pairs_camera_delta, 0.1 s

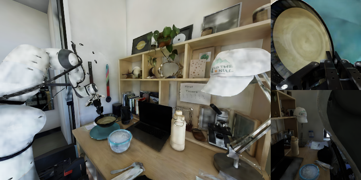R -330 259 839, 42 88 -23, -62 46 63, 9. Camera 483, 0 -99 -13

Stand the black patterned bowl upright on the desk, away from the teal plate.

position x=+43 y=-53 z=-41 rotation rx=-1.0 ry=+0.7 rz=+0.7 grip=-9
